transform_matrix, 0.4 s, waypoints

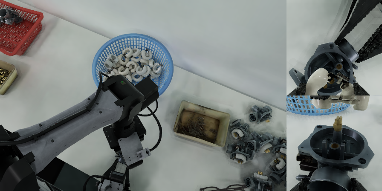R 192 94 36, 96 19 -21, 20 -98 1, 37. L 240 96 106, -28 -15 -95, -77 62 13, 40. Camera 160 -5 770, 34 18 -92, 44 -90 -1
right matrix: 0.207 0.201 0.958 0.192 0.048 -0.980 0.195 0.094 0.977 0.005 -0.212 0.036; gripper: 0.037
left matrix: -0.569 -0.772 -0.283 0.240 -0.770 0.621 -0.147 0.096 0.289 0.135 -0.948 0.106; gripper: 0.040

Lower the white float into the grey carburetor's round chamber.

right matrix: 0.206 0.200 0.958 0.192 0.047 -0.980 0.195 0.094 0.977 0.005 -0.212 0.036; gripper: 0.034
left matrix: -0.570 -0.770 -0.286 0.241 -0.767 0.624 -0.149 0.097 0.293 0.135 -0.947 0.090; gripper: 0.036
